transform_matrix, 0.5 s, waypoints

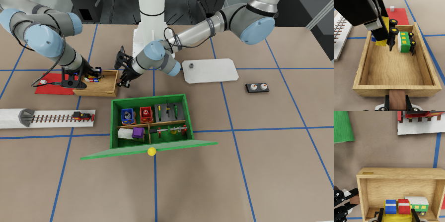R 339 -293 112, -32 3 -95, -6 -100 -1, 48. L 321 -185 37, -5 -64 -76, -100 7 0, 27. Camera 804 7 707, -41 7 -91, 6 100 5
right matrix: 0.945 -0.065 -0.322 0.339 -0.060 -0.998 0.026 -0.293 -0.323 -0.005 -0.946 0.112; gripper: 0.048
left matrix: -0.056 -0.997 -0.049 0.321 -0.763 0.074 -0.642 -0.185 0.644 0.002 -0.765 0.037; gripper: 0.027

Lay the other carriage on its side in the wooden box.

right matrix: 0.905 -0.064 -0.420 0.327 -0.057 -0.998 0.030 -0.281 -0.421 -0.003 -0.907 0.109; gripper: 0.009
left matrix: -0.054 -0.997 -0.048 0.321 -0.764 0.072 -0.641 -0.184 0.643 0.002 -0.766 0.036; gripper: 0.000
